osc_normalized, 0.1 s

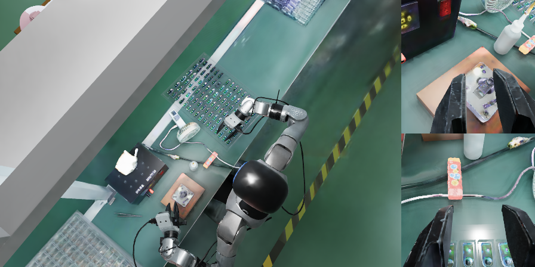R 211 -142 90, 14 85 -51, 99 -16 0, 39. L 207 198 123, 54 -71 -44, -69 -68 26, 19. Camera 115 142 1213, 15 -21 -97, -81 -59 0

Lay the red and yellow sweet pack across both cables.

done
